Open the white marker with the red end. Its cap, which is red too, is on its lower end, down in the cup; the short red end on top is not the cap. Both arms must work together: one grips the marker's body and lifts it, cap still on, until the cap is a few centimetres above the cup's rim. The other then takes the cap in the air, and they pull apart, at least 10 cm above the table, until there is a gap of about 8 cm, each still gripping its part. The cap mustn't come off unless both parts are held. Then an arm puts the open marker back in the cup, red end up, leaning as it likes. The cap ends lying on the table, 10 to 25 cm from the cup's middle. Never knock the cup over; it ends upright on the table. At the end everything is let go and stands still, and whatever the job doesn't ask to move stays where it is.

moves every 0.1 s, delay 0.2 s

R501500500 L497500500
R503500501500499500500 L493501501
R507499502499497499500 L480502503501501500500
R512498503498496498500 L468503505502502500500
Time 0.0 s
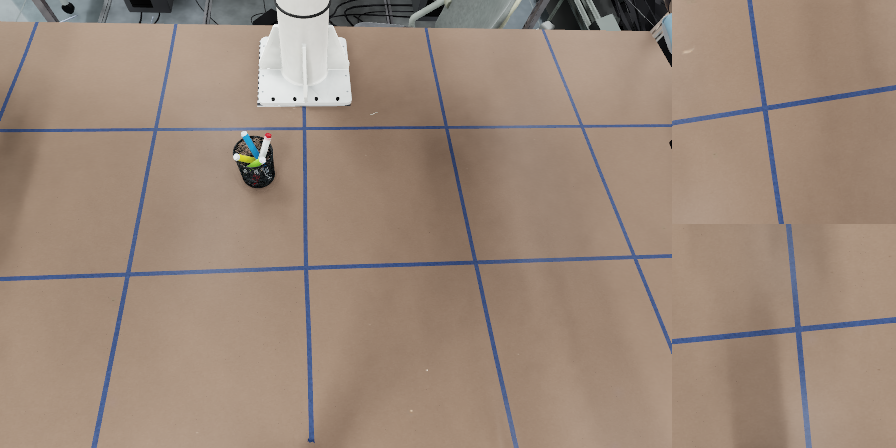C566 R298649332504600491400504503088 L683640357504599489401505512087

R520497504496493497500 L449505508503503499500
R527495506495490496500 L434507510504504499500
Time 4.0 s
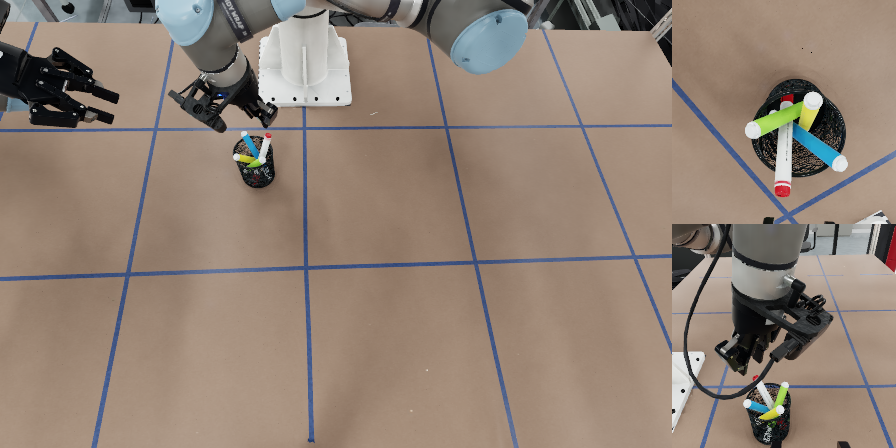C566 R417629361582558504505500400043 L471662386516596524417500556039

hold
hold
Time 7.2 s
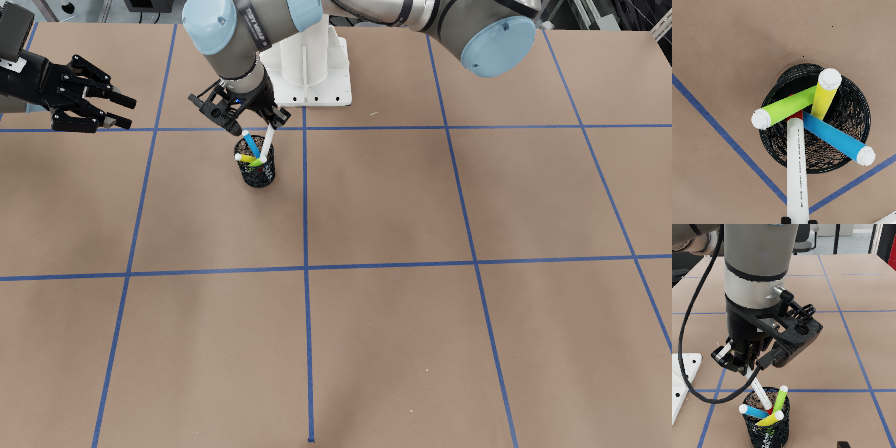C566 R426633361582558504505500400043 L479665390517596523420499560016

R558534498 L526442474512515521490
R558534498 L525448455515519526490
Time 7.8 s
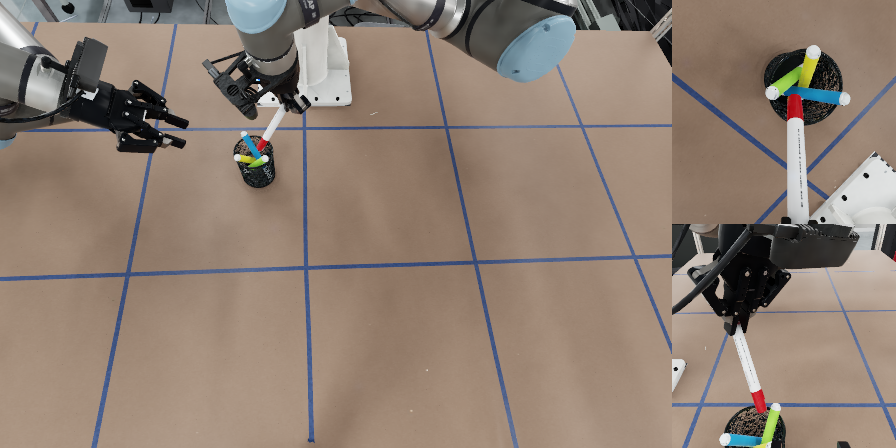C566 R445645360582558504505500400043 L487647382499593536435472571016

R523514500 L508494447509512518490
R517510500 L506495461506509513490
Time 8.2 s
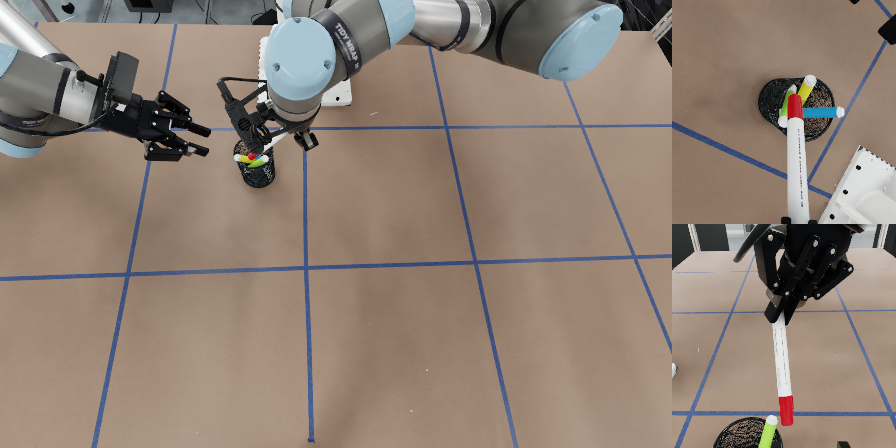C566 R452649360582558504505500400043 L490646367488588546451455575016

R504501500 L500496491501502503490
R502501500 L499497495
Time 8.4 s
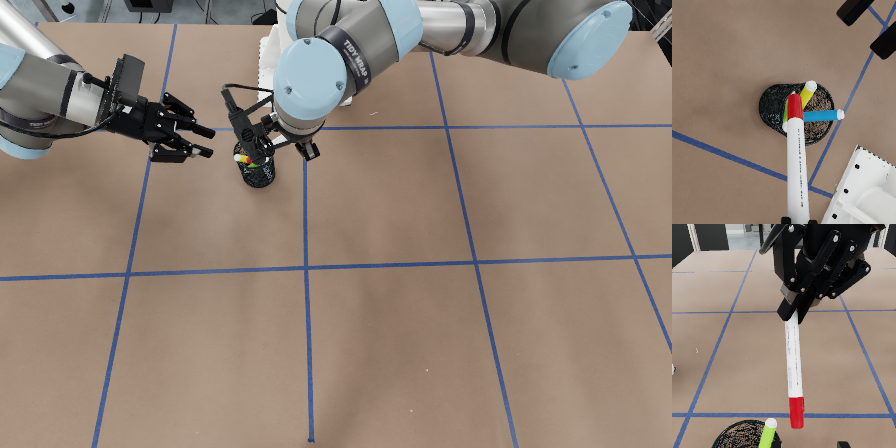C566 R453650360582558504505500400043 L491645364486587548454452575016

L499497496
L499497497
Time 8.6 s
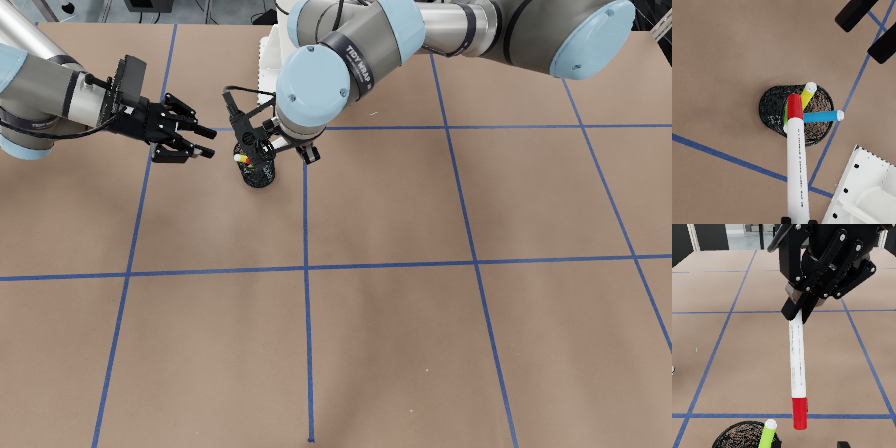C566 R454650360582558504505500400043 L491645364486587548455451575016

L499497498
L499498498
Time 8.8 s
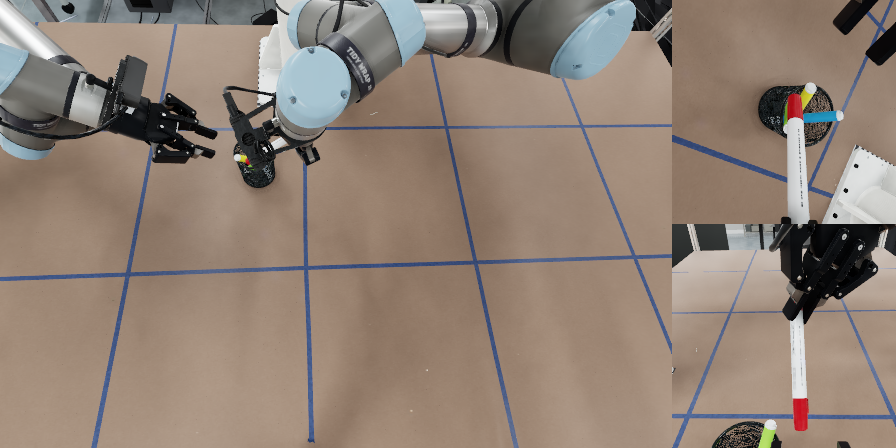C566 R454650360582558504505500400043 L490645364486587548456451575016

L500498499
hold
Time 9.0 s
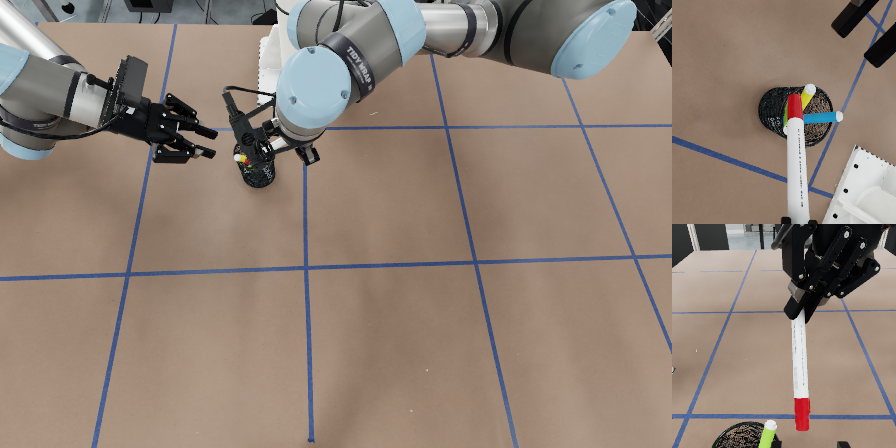C566 R454650360582558504505500400043 L490645363486587548456451575016

hold
hold
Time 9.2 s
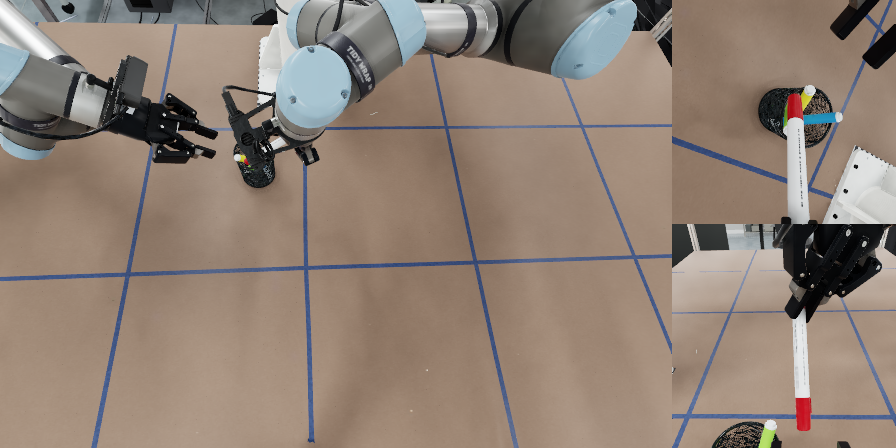C566 R454650360582558504505500400043 L490644363486587548456451575016

hold
R505504500
R511509500
R524520501
R536529501
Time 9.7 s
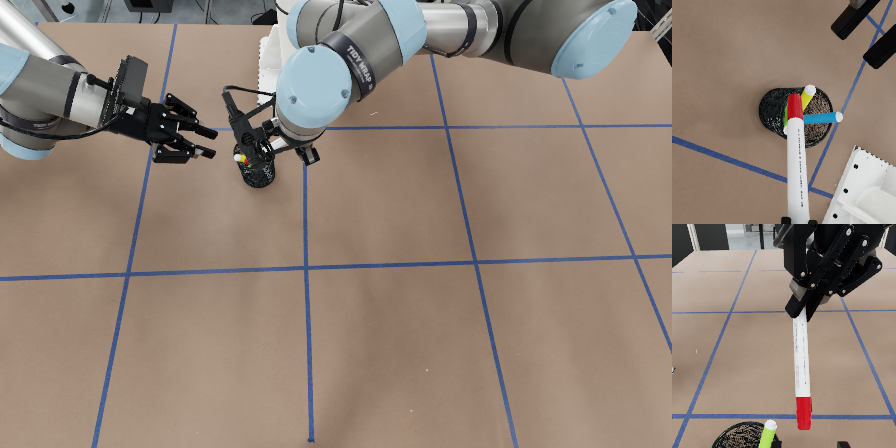C566 R455651360582558504505500400043 L490644363486587548456451575016

R541533501
R544533501
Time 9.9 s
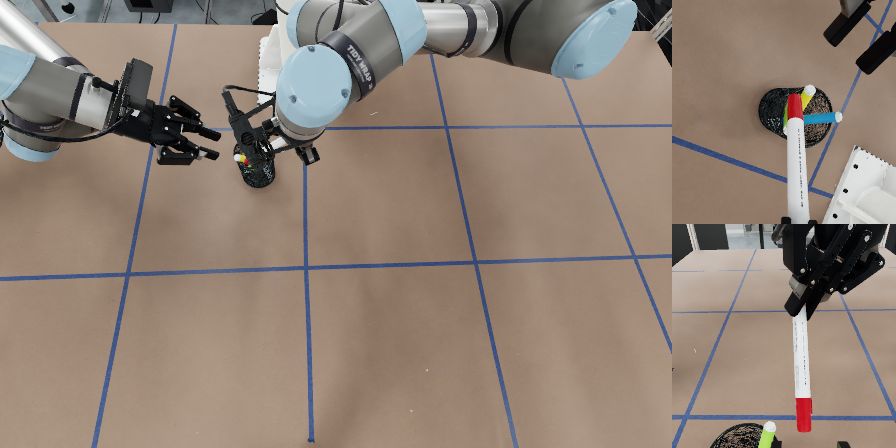C566 R458654360582558504505500400043 L490644363486587548456451575016

R538528501
R533523502
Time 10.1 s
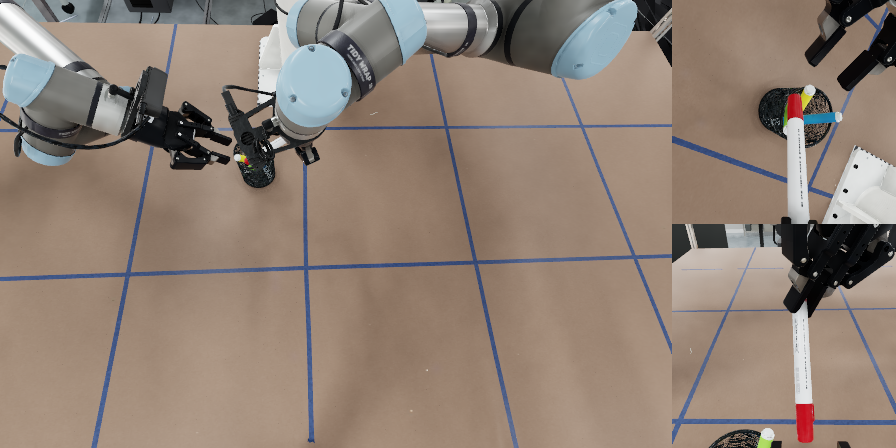C566 R462657360582558504505500400043 L490644363486587548456451575016

R523516501
R515511501
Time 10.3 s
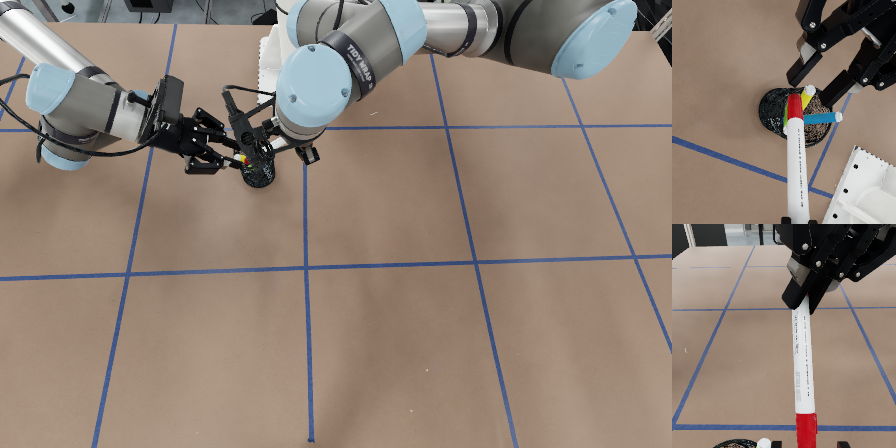C566 R467661360582558504505500400043 L490644363486587548456451575016

R509506501500500499460
R505504501500500499460
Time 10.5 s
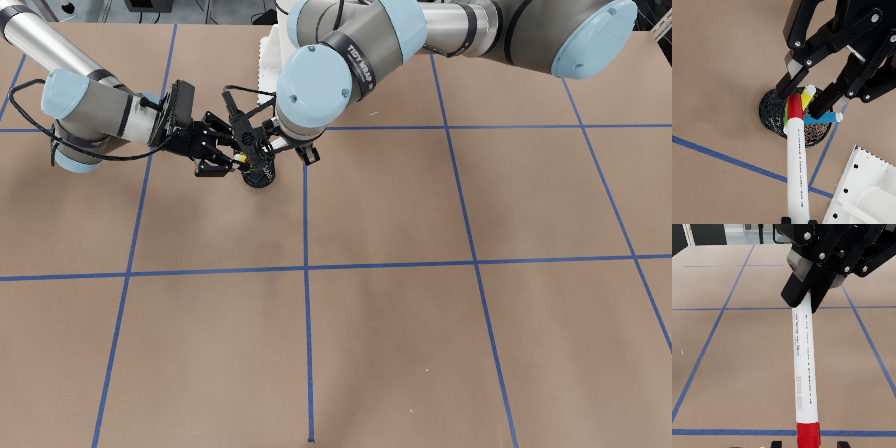C566 R469662361582558504505500400043 L490644363486587548456451575016

R503502500500500499460
R502501500
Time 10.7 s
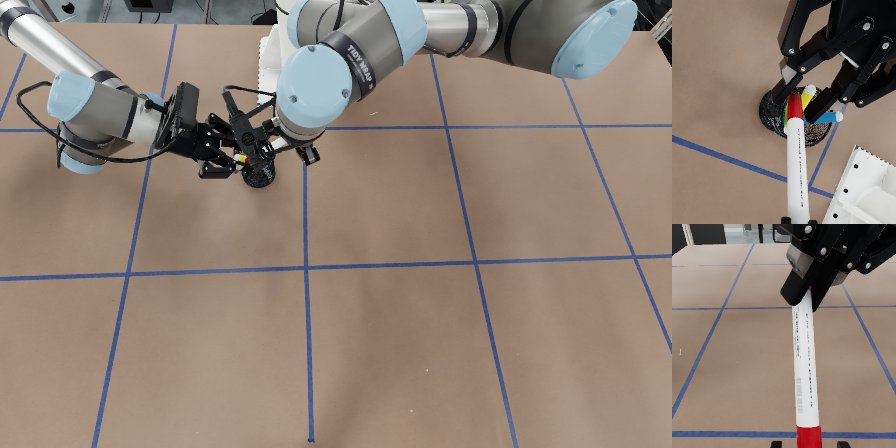C566 R470663361582557504505500400035 L490644363486587548456451575016

R501500500500500500473
R501500500500500500482
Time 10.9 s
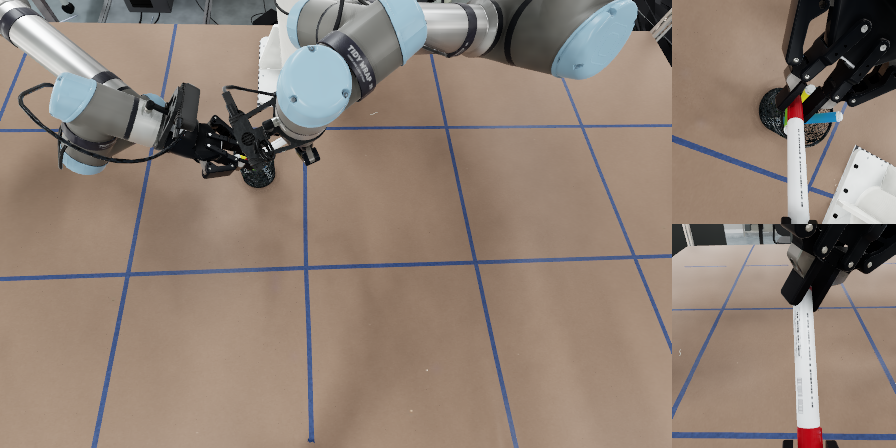C566 R470663361582557504505500400018 L491644363486587548456451575016

R500499500500500500482
R500500500500500500482 L500499501
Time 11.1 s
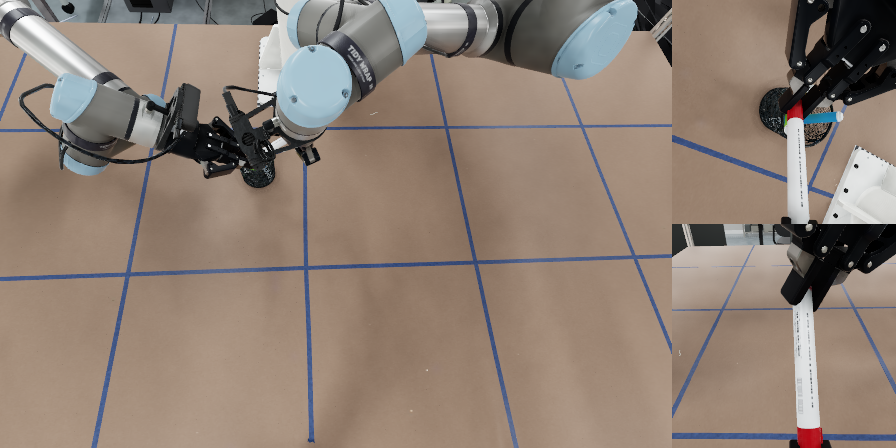C566 R470663361582557504505500400018 L491644363486587548456451575016

L501499501
R498501500 L504496501
R497502500 L507493501
R495504500 L514488501
R492506499 L520483500
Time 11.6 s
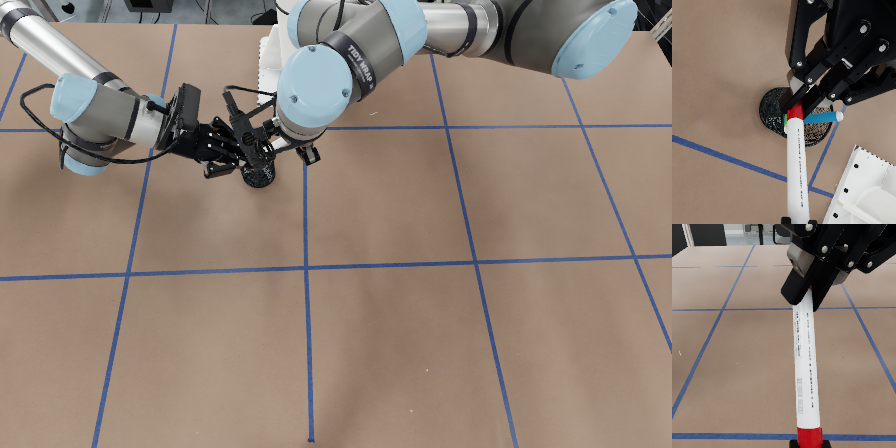C566 R471663361582557504505500400018 L491644364486587548456451575016

R489509498 L526478499
R488509499 L529475499
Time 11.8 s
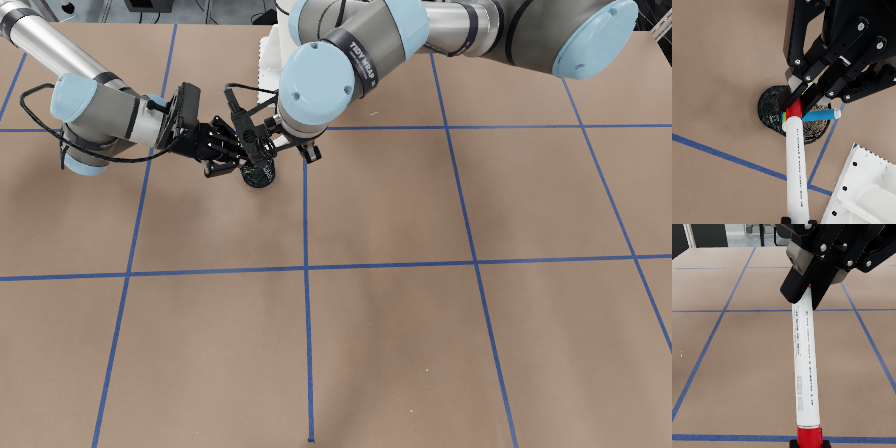C566 R470664361582557504505500400018 L492643364486587548456451575016

R488509499 L529475499
R488509499 L529477499
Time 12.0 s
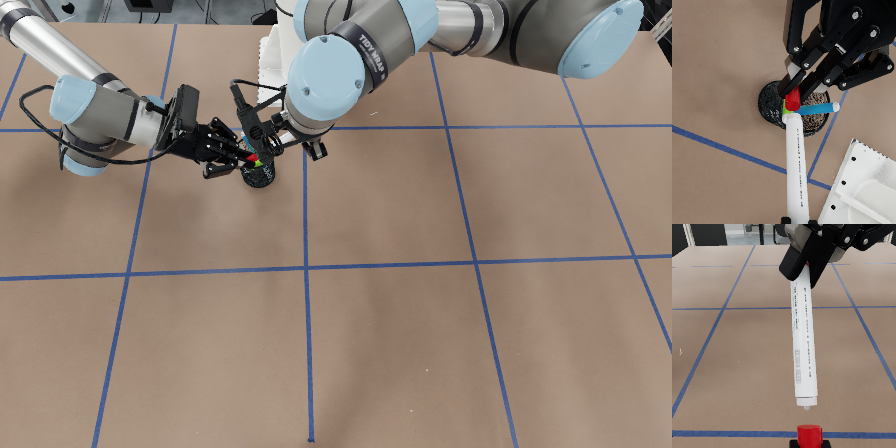C566 R469665361582557504505500400018 L495640364486586548456451575016

R490507499 L523481499
R492506498 L519485499
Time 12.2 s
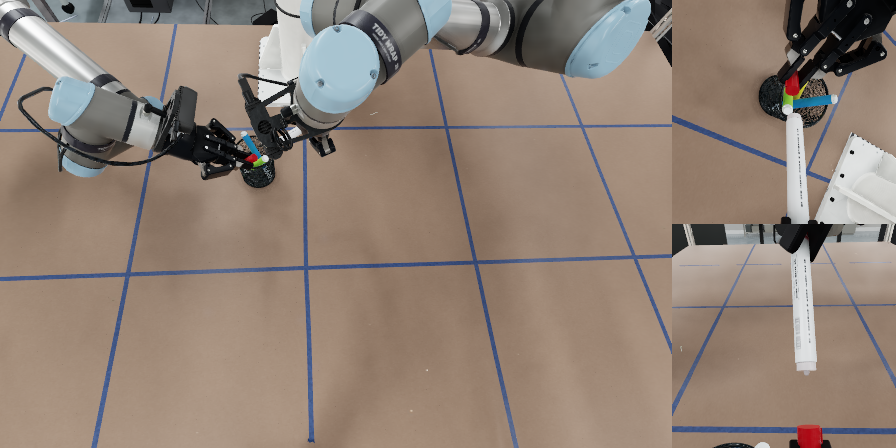C566 R468666361582557504505500400018 L498637364486586548456451575016

R494504498 L513490498
R495503498 L509493498
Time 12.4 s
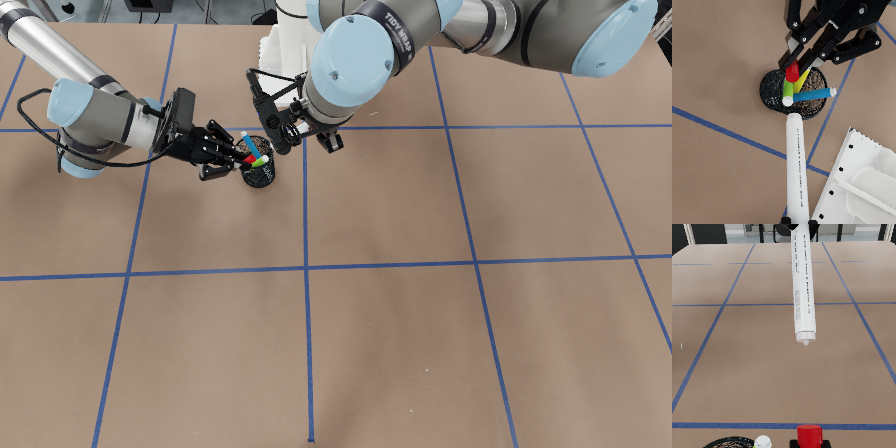C566 R467666361582557504505500400018 L501635364486586548456451575016

R496502499 L506496498
R497501499 L504497498
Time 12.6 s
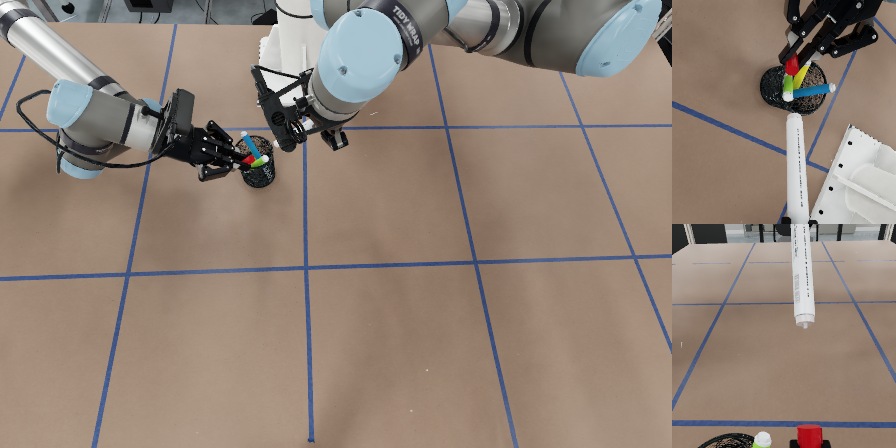C566 R467667361582557504505500400018 L502634364486586548456451575016

R497501499 L503498498
R497500499 L502499498
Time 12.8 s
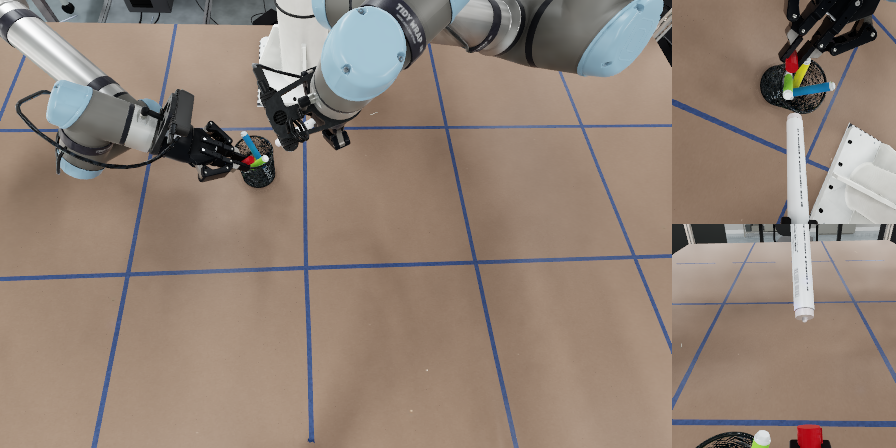C566 R467667361582557504505500400018 L503634364486587548456451575016

R497500499 L502499498
R498500499 L502499498
L501500499
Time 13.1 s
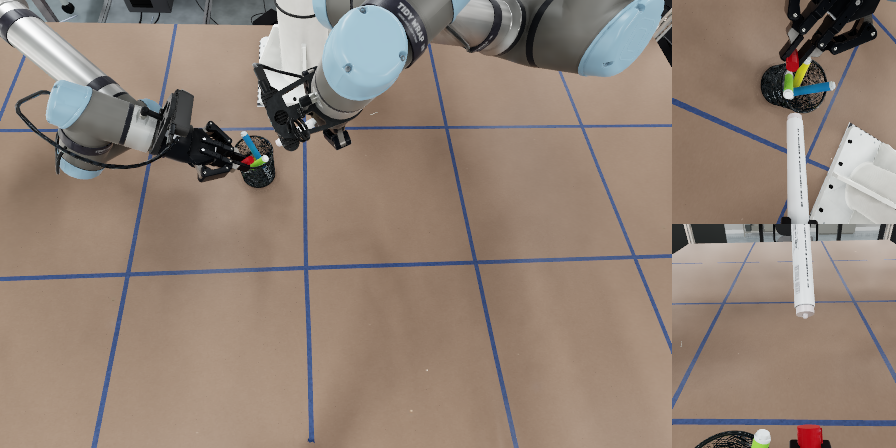C566 R466667361582557504505500400018 L503634364486587548456451575016

hold
hold
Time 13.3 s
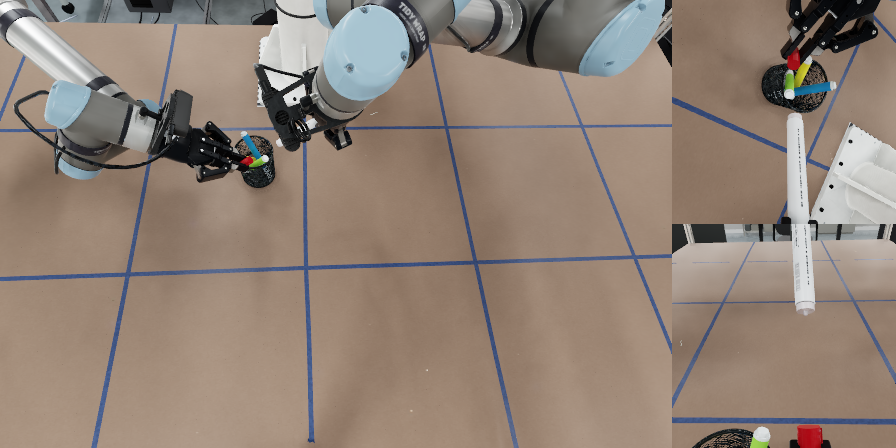C566 R466667360582557504505500400018 L503634364486587548456451575016

hold
R498500502 L498501502500499498490
R496500503500500501490 L496502504500498497490
R487500509500500503490 L489505512499496492490
R479500515500500505490 L482508519498494488490
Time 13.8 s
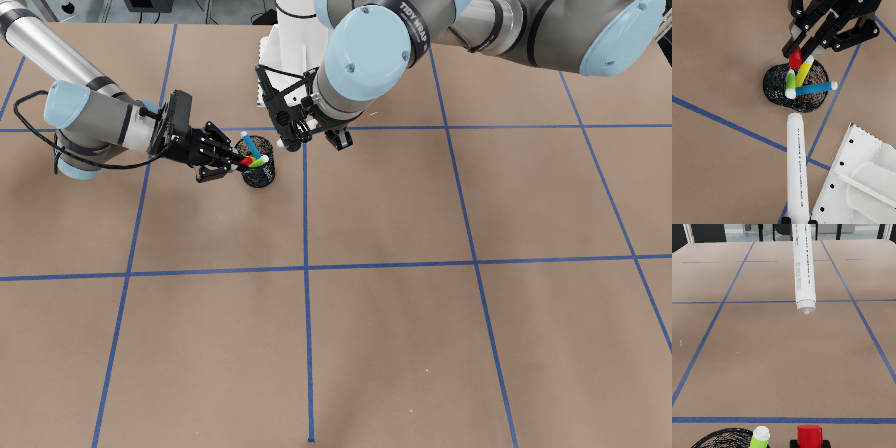C566 R466667361582557504505500400018 L504634364486587548455452575016

R465501524500500507490 L472513531496491480490
R454501532500500509490 L464517539495489474490
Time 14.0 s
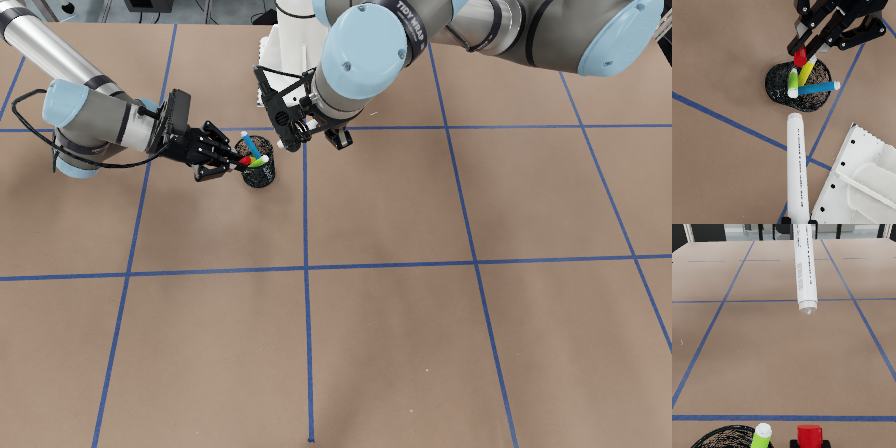C566 R463667362581559504505500400018 L502635366489588547451455574016

R441502541499500512490 L455522549494486468490
R431502547499499514490 L449525556493483463490
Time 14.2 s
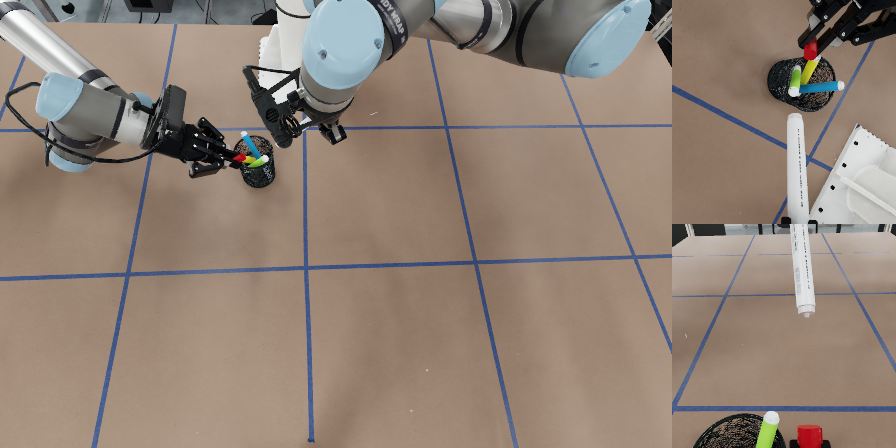C566 R459667364579561504505500400018 L499636368494589545446459573016

R424505551499499517490 L446530557493483462490
R420508553499499519490 L445534557493482461490
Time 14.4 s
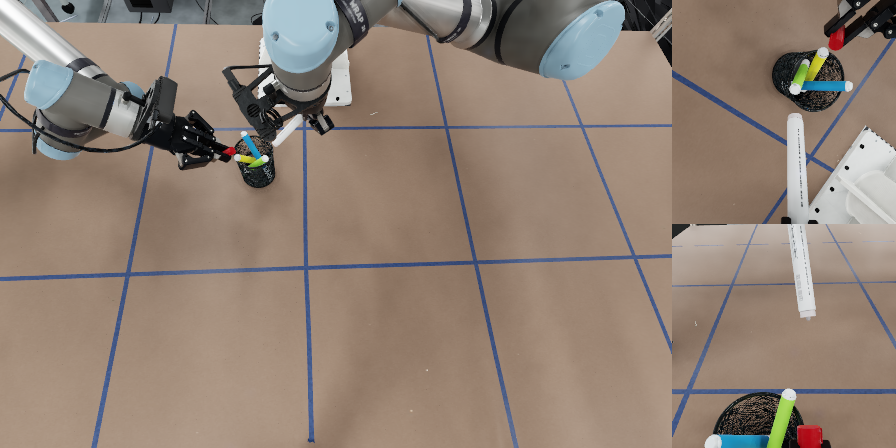C566 R450667370575566504505500400018 L492640376507590542433472569016

R422520550499499523490 L452544541494486469490
R426531546499500527490 L460553525495490478490
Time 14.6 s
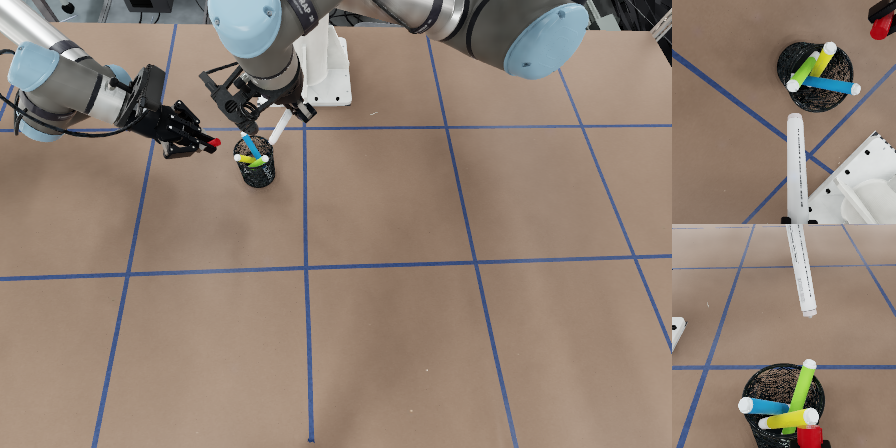C566 R443668375571570504505500400018 L487643381515590541427482566016

R439546536498500530490 L470555510497494486490
R450557527498500533490 L477555499498497493490
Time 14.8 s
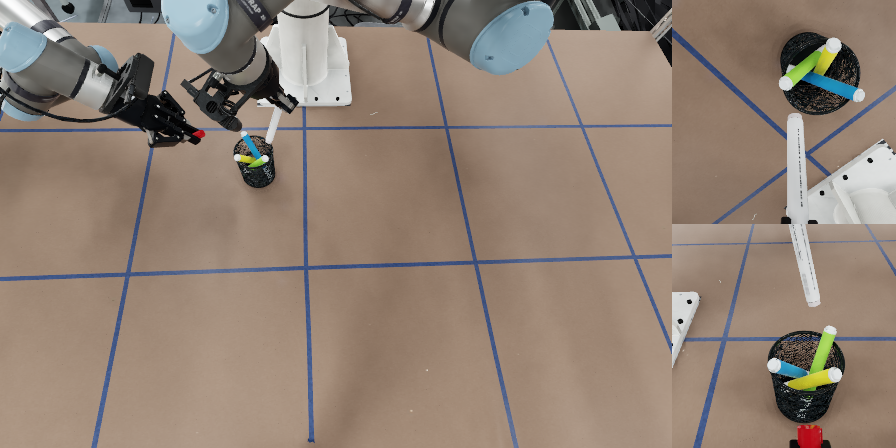C566 R431672382562578503505500400018 L481650386526588540421496561016

R462563518498499533490 L482551494499499497490
R470565512499499532490 L486547492
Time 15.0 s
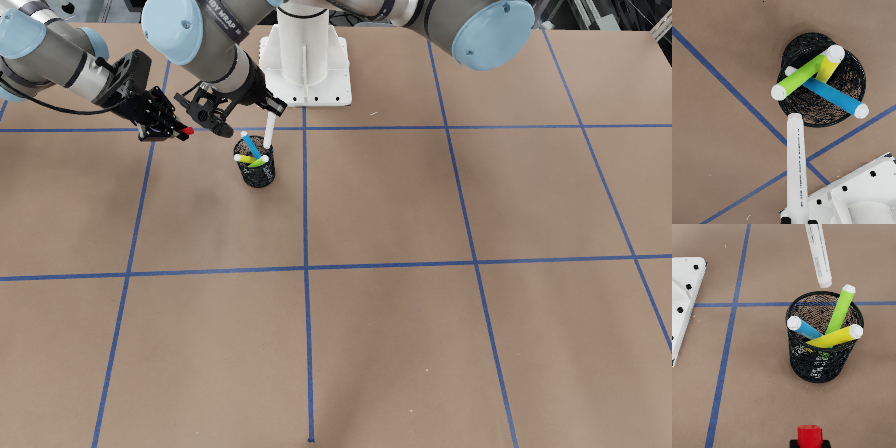C566 R425678385551586502504500400018 L478656386528587540420499560016

R479558508499499526490 L488543491
R486551505499499520490 L489540491
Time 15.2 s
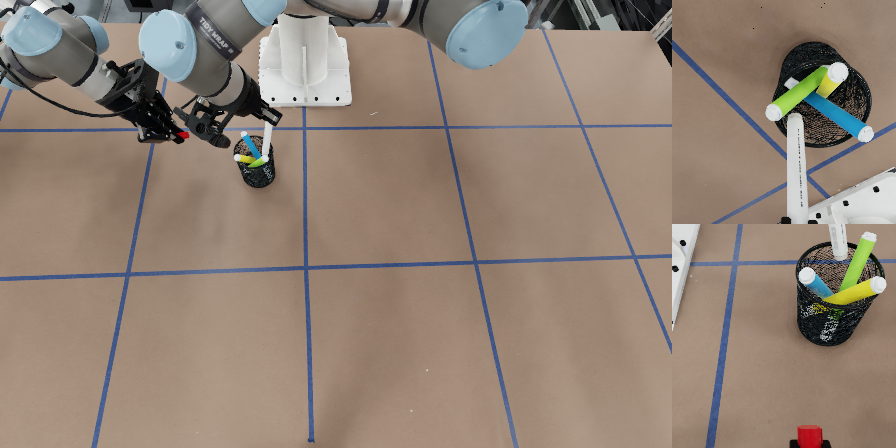C566 R421686387539592502505500400018 L477662384529587539420500559016

R492540504499499512490 L489536492
R495533502500499507490 L489533494
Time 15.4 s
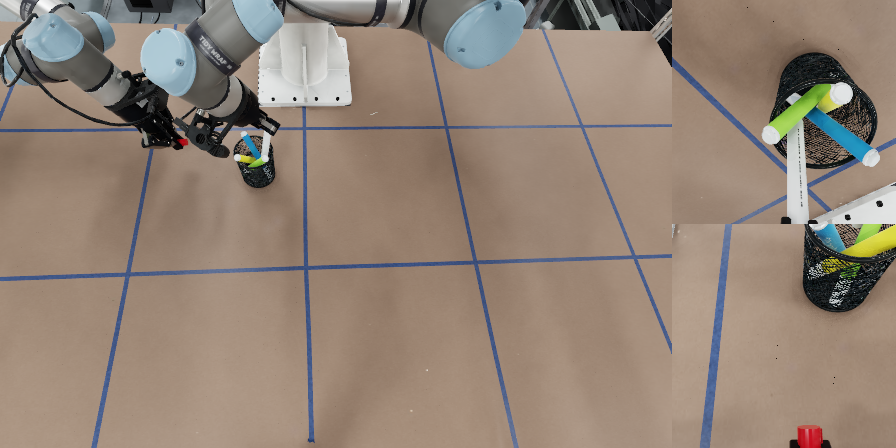C566 R419691387532595502505500400018 L476666383529587539420500560016

R498527502500500504490 L490528496
R499523501 L490524497
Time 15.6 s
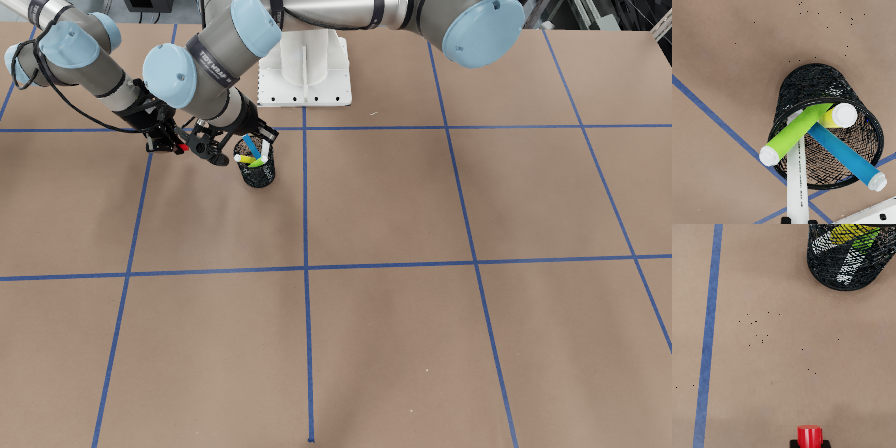C566 R418696388527596501505500400018 L475670382529587539420500560016

R500518501 L492519499
R501513501 L493514500
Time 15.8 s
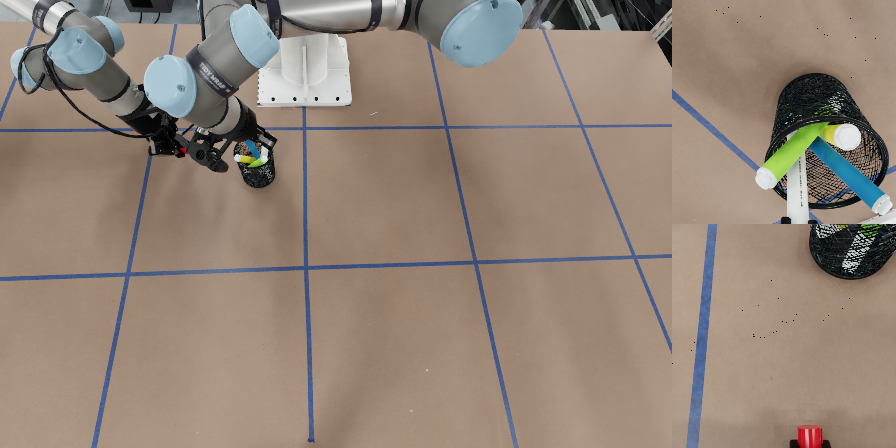C566 R418699388526597501505500400018 L474674381529587539420500560016

R501509501 L494509501
R501505501 L495505501
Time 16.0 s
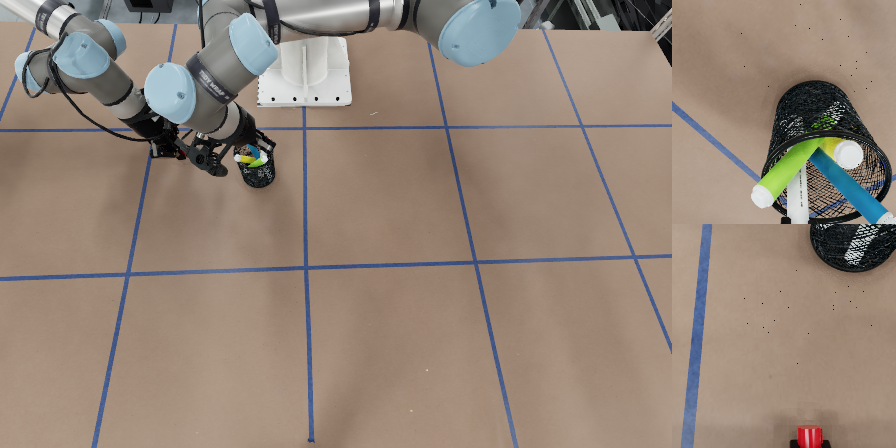C566 R418701388526597501505500400018 L473676381529587539420500560016

R501503501 L496503502
R501502501 L497501502
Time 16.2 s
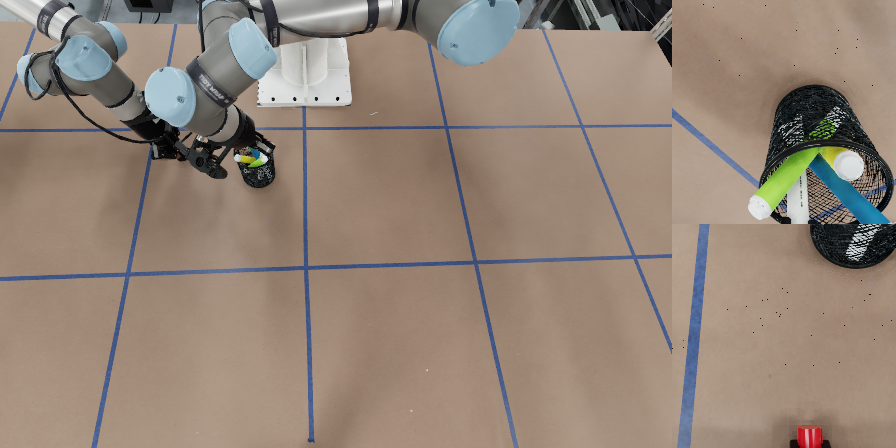C566 R418702388526597501505500400018 L473677381529587539420500560016

R501501501 L497501502
L497500502
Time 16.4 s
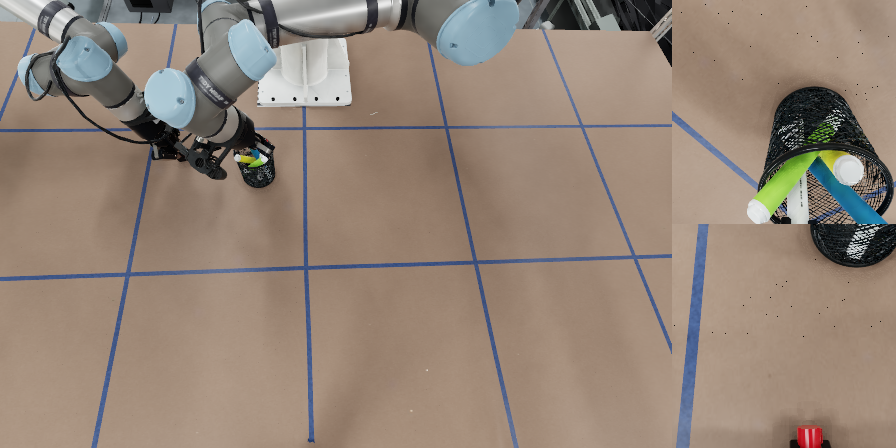C566 R418702388526597501505500400018 L473677381529587539420500560016

L498500502
L498500502
hold
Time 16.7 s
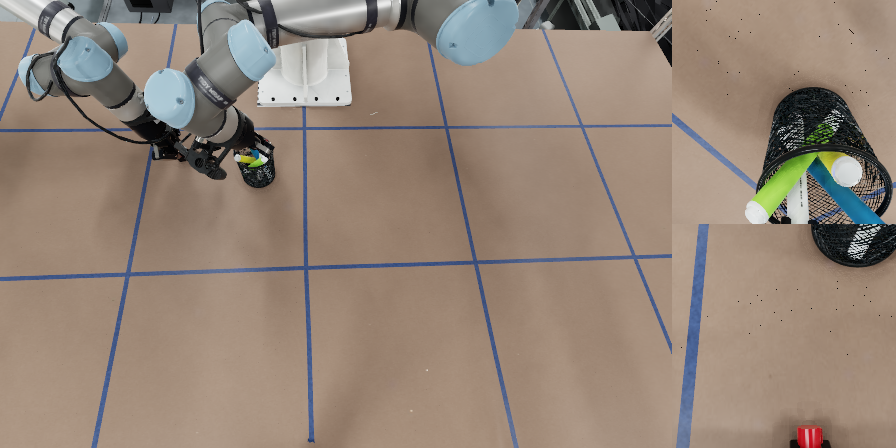C566 R418702388526597501505500400018 L472677381529587539420500560016

hold
hold
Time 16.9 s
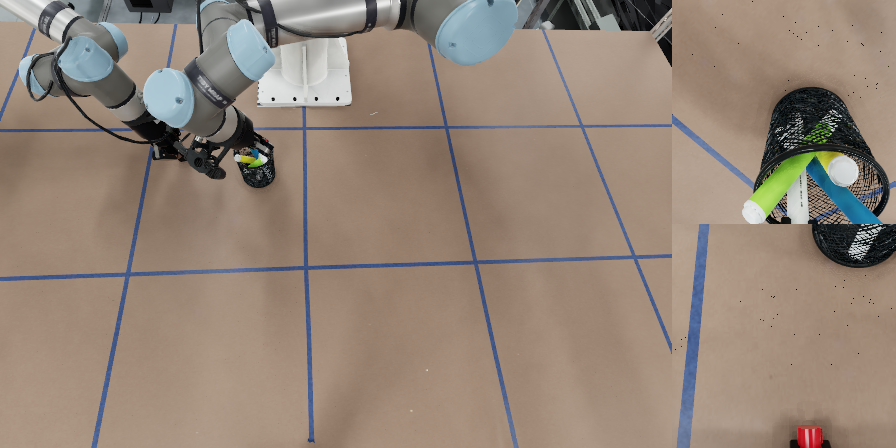C566 R418702388526597501505500400018 L472677381529587539420500560016

R500500500500500500518 L501500500500500500514
R500500500500500500518 L501500500500500499513
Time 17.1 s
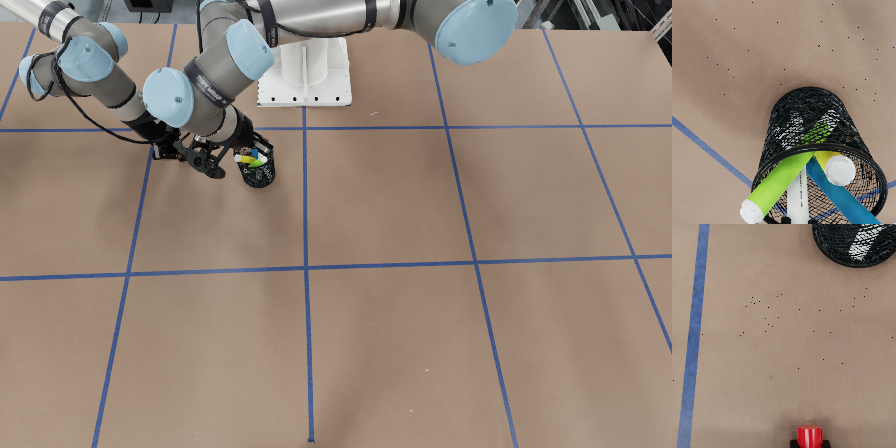C566 R418702388526597501505500400018 L472677381529587539420500560016

R500499500500500500518 L501499500500500499513
R500499500500500500518 L501499500500500499513
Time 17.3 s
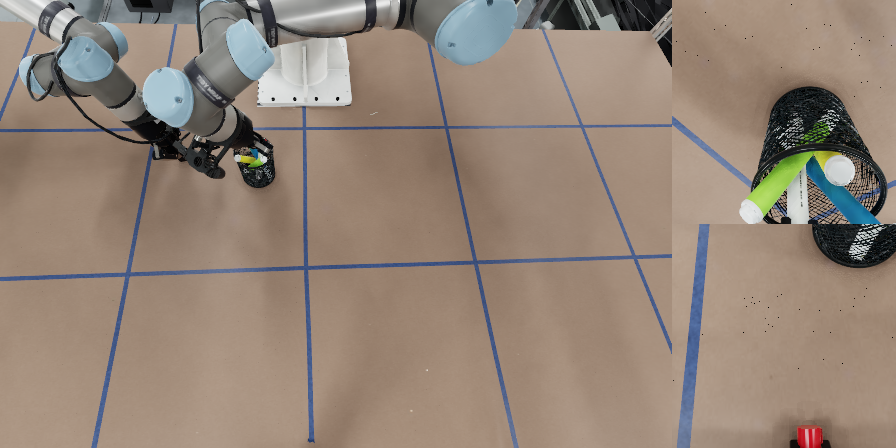C566 R418702388526597501505500400021 L472677381529587539420500560017

R500496500500500500511 L501496501500500500510
R500493500 L502493502
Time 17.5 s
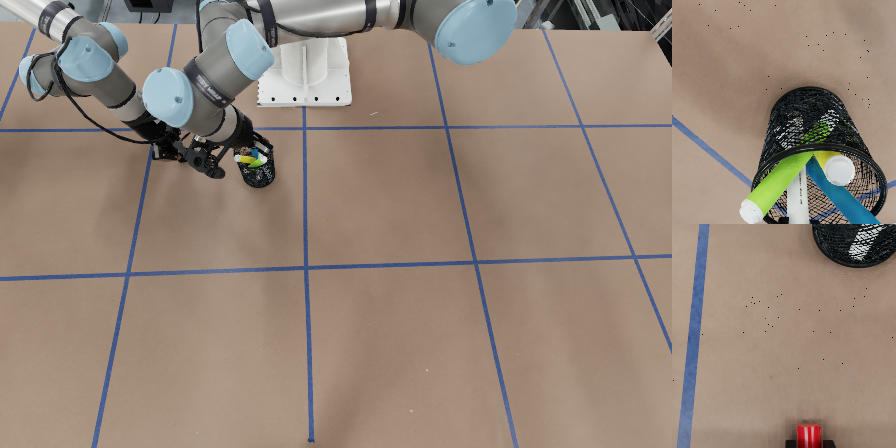C566 R418702388526597501505500400036 L472677381529587539420500560029

R498482500 L502482502
R495471499 L502471502
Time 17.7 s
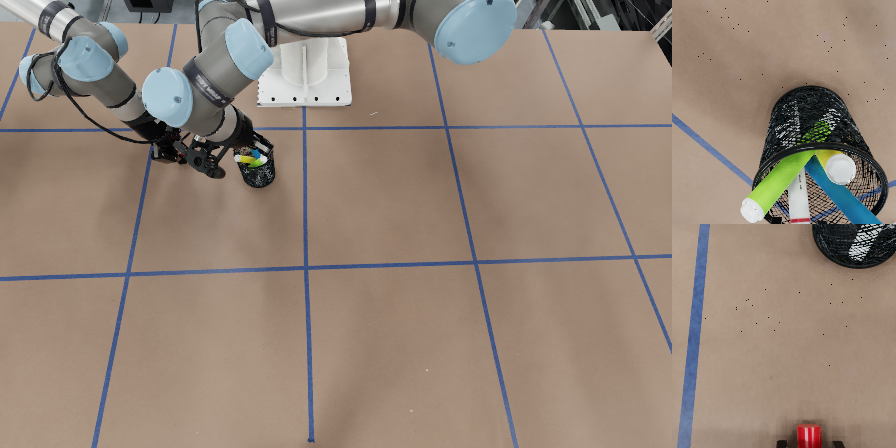C566 R418702388526597501505500400035 L472677381530587539420500560029

R487459499 L499459496500500500506
R480451498 L494449488500500500506
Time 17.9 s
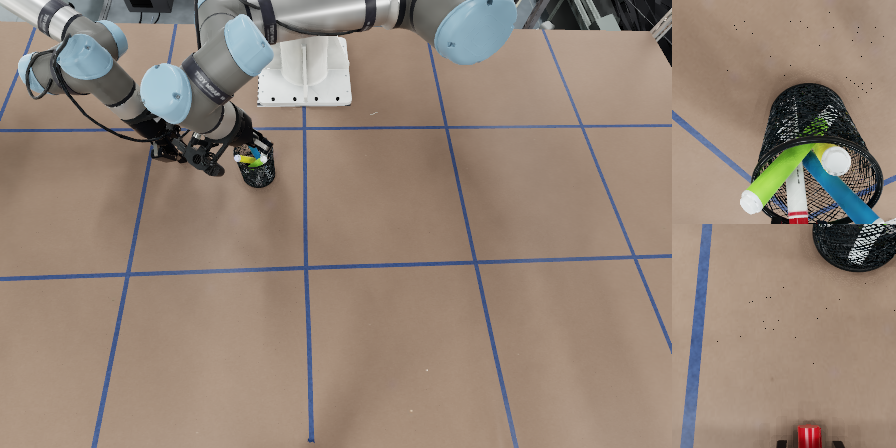C566 R418698388526597501505500400035 L472673382529587539420500560029

R476450498 L490447483500500500510
R475452498 L487448481500500500510
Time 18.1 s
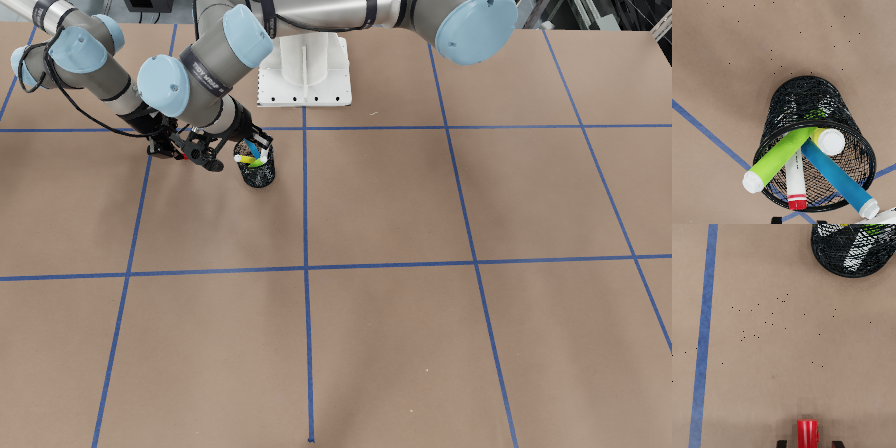C566 R417694388526597501505500400035 L472670382530587539420500560029

R479462499 L489459484500500500506
R484472499 L493470487500499500505
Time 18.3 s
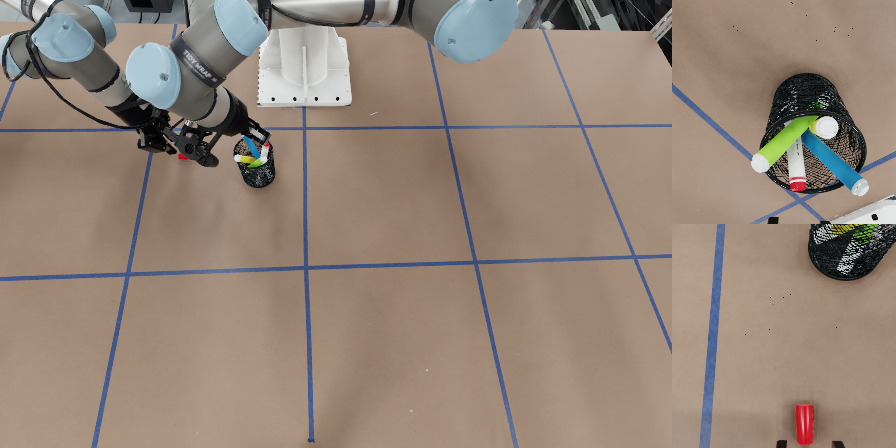C566 R413687388526597501505500400035 L470662379530587539420500560036

R489482500 L496481491
R493490500 L498488494
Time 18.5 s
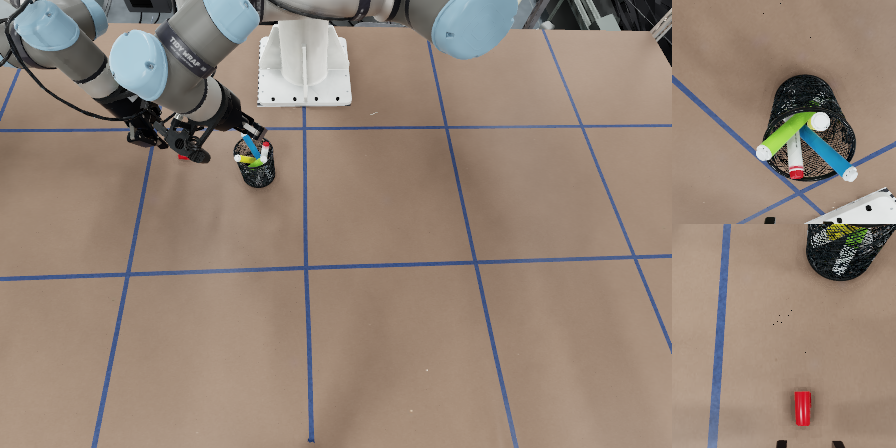C566 R411683388526597501505500400035 L469658378530587539420500560039

R496495500 L499493496
R497497500 L500496497
